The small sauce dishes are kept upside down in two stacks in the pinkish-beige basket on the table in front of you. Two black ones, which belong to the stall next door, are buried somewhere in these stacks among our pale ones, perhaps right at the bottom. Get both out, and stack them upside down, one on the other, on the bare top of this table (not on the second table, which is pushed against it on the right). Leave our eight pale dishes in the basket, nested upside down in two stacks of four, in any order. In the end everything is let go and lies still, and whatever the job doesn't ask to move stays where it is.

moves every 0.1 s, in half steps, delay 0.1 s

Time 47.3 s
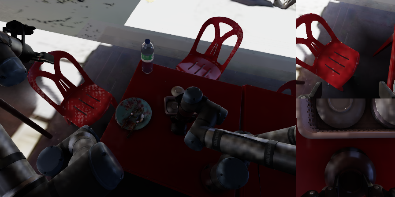C558 R548730345500600500600500502040 L388639380502588548600500496087

R500534500
R500528500
R500524500
R500518500
R500514500
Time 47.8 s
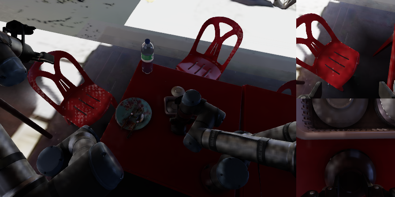C558 R548734345500600500600500502040 L388639380502588548600500496087

R500508500500500500514
R502502499500500500514
R502488499500500500514
R500476500500500500514
R500464500500500500512
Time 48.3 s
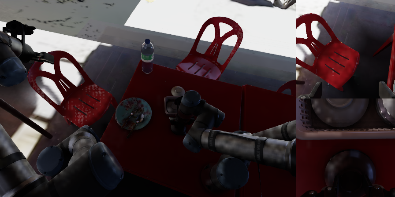C558 R549735344500600499600500502054 L388639380502588548600500496087

R498456501
R498452501
R498460501
R498470501
R498480501
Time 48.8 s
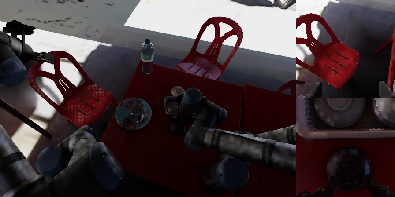C558 R549729344500600499600500502053 L388639380502588548600500496087

R498488501
R498494501
R498496501
hold
hold
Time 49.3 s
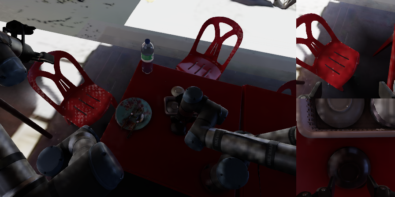C558 R549727345500600500600500502053 L388639380502588548600500496087

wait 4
R505498515
R520490555
R548484606
R581480656
R615480687
R635486692
R627492660
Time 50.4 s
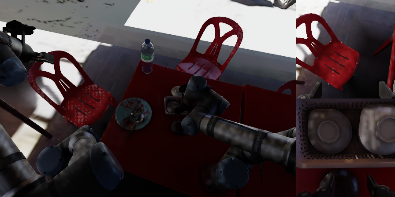C558 R558724364500600500600500502053 L388639380502588548600500496087

R596496610
R563500566
R535502535
R518502516
R510502507
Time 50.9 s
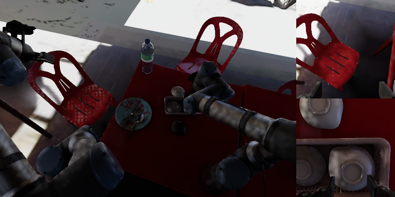C558 R569724378500600500600500502053 L388639380502588548600500496087

R503502503
hold
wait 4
R500508500
R498516501
R498524501
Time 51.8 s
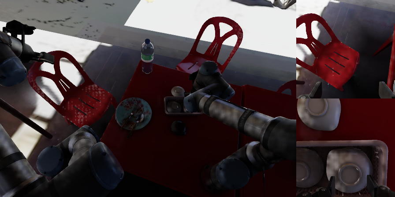C558 R570724378500600500600500502053 L388639380502588548600500496087

R500530500
R500530500
R500524500
R499520498
R501518497
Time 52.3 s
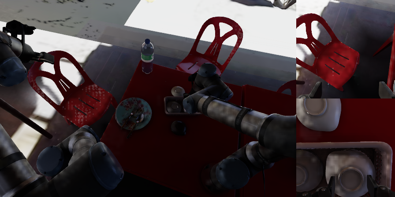C558 R570728379500600500600500502053 L388639380502588548600500496087

R501512497
R501508497
R501506497500500500474
R501502497500500500474
R501502497500500500474
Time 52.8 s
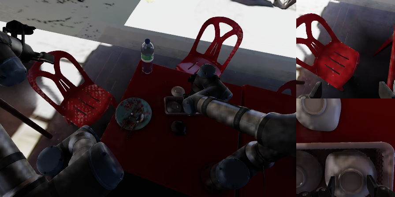C558 R570729378500600500600500502053 L388639380502588548600500496087

hold
R500488500500500500484
R500476500500500500487
R502464499499500498487
R498458501500500500487
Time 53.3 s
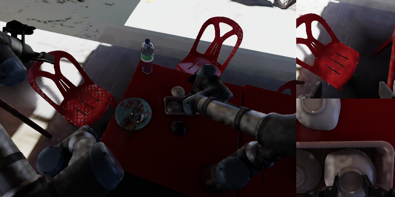C558 R570728378500600500600500502041 L388639380502588548600500496087

R499464503
R498474501
R499484503
R499490503
R499494503
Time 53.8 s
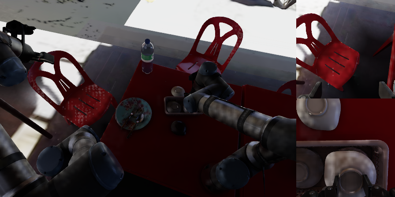C558 R570725378500600499600500502040 L388639380502588548600500496087

R499494503
R498496501
hold
hold
hold
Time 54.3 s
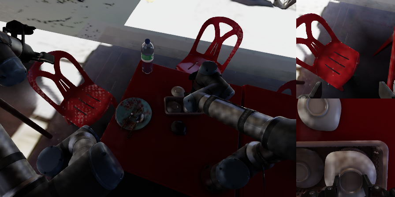C558 R570724378500600500600500502040 L388639380502588548600500496087

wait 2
R493496499
R485492500
R473492499
R462492499
R456494500
R453496499
R451498498
R451500498
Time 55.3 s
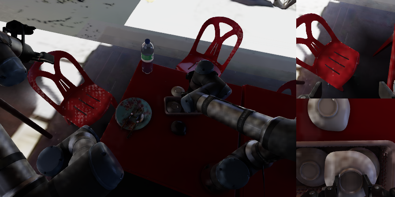C558 R564722378500600500600500502040 L388639380502588548600500496087

R460500498
R460500498
R458500499
R455500498
R453500497
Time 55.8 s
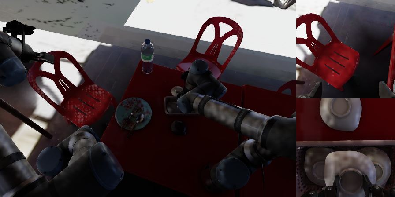C558 R557722378500600500600500502040 L388639380502588548600500496087

R451500498
R451502498
R460502498
R460504498
R462506499
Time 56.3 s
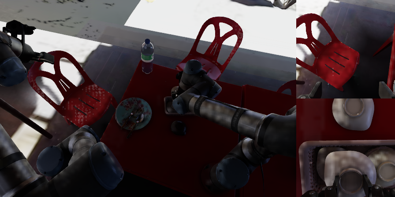C558 R550722378500600500600500502040 L388639380502588548600500496087

R464514499
R464518499
R470526501
R474530501
R482536499
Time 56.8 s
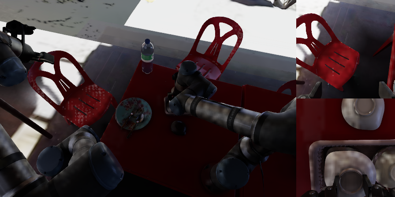C558 R545724378500600500600500502040 L388639380502588548600500496087

R488538499
R495540498
R498538496
R499536498
R501528497
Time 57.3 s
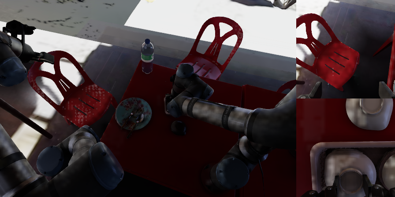C558 R544729378500600500600500502040 L388639380502588548600500496087

R501524497
R501522497
R501518497
R501516497
R501510497499500498514
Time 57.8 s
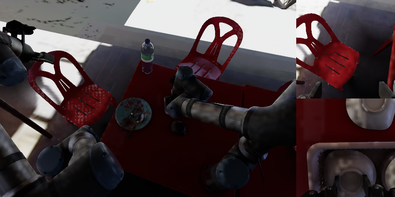C558 R544732378500600500600500502040 L388639380502588548600500496087

R501506497499500498513
R501492497499500498513
R502480499500500500513
R502468499500500500512
R499462503
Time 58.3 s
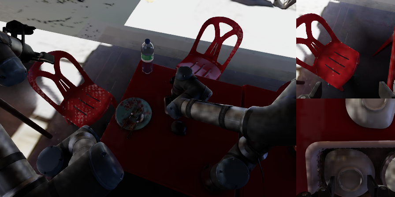C558 R544732377500600499600500502054 L388639380502588548600500496087

R499470503
R499480503
R500488500
R500494500
hold
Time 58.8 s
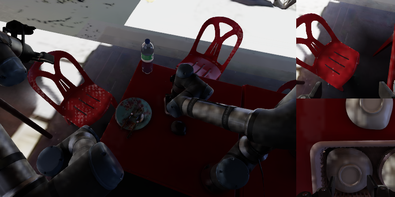C558 R544728378500600500600500502053 L388639380502588548600500496087

hold
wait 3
R502500519
R509496568
R524496632
R547498687
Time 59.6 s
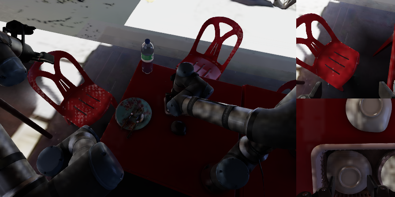C558 R544727381500600500600500502053 L388639380502588548600500496087

R564504710
R567508687
R554508634
R537508582
R522506543
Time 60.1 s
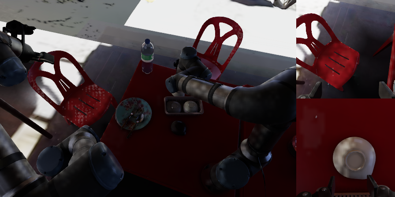C558 R552727408500600500600500502053 L388639380502588548600500496087

R512504521
R506504508
R502502504
hold
hold
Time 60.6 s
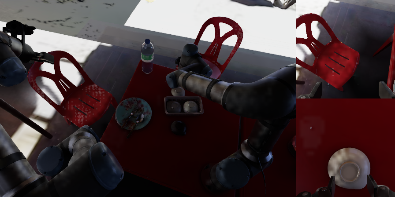C558 R554728411500600500600500502053 L388639380502588548600500496087

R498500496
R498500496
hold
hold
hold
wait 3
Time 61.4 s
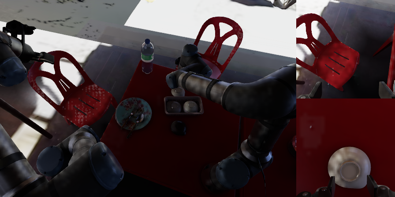C558 R554728411500600500600500502053 L388639380502588548600500496087

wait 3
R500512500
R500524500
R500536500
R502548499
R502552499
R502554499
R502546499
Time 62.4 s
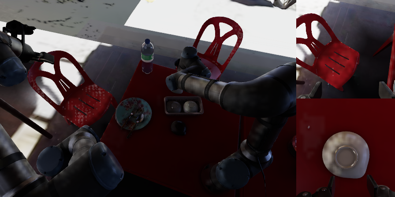C558 R553733411500600500600500502053 L388639380502588548600500496087

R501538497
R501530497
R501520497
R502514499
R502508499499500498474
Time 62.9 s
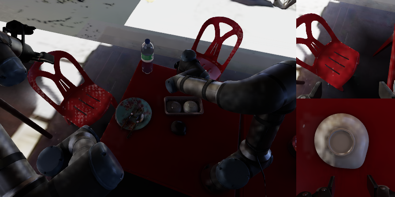C558 R553737411500600500600500502053 L388639380502588548600500496087

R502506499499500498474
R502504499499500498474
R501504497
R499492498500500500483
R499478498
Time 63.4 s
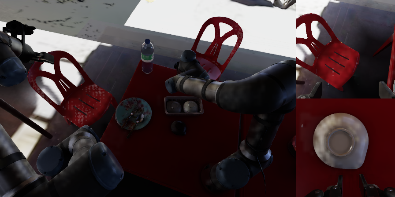C558 R554738411500600500600500502027 L388639380502588548600500496087

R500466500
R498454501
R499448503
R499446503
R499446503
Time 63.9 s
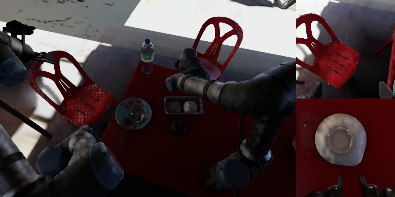C558 R554733411500600500600500502027 L388639380502588548600500496087

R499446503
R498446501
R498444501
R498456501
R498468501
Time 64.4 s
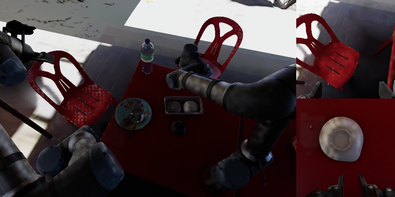C558 R554726411500600500600500502027 L388639380502588548600500496087

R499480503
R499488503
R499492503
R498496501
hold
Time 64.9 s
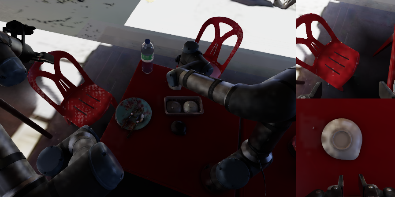C558 R554723411500600500600500502027 L388639380502588548600500496087

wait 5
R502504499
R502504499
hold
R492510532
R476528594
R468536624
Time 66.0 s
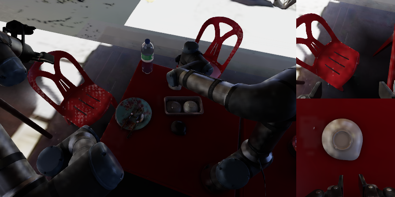C558 R553723412500600500600500502027 L388639380502588548600500496087

R473532611
R482524581
R490512546
R495504524
R497500512
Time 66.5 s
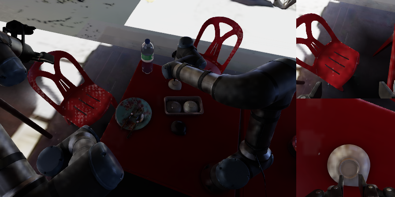C558 R550728426500600500600500502027 L388639380502588548600500496087

R499498507
R500498504
hold
hold
hold
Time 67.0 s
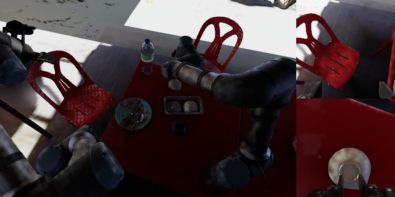C558 R550728427500600500600500502027 L388639380502588548600500496087

hold
R501512497500500500526
R501524497500500500526
R499536498500500500526
R499546498499500498526
R499550498499500498517
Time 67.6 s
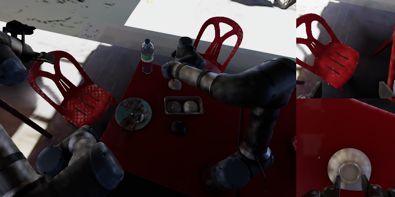C558 R550730427500600500600500502052 L388639380502588548600500496087

R499552498
R499544498
R499536498
R499528498
R499518498
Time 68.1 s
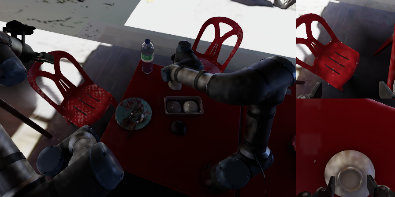C558 R550736427500600500600500502053 L388639380502588548600500496087

R499512498
R499508498500502500474
R499504498500502500474
R499504498500500500474
hold
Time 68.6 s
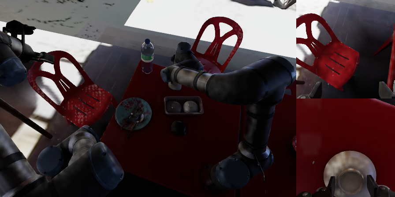C558 R550738427500600500600500501044 L388639380502588548600500496087

R499490498500500500483
R499478498500500500486
R499466498498500501486
R499454498500500500486
R499446503
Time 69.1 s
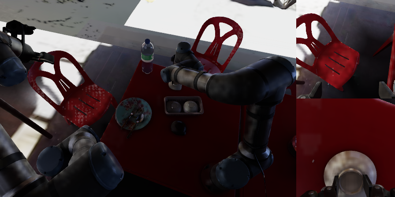C558 R550736426501600500600499502042 L388639380502588548600500496087

R499444503
R499442503
R499442503
R499442503
R499442503
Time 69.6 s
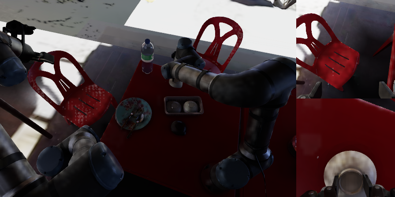C558 R550729426501600500600499501042 L388639380502588548600500496087

R499454503
R499466503
R499478503
R499486503
R499490503
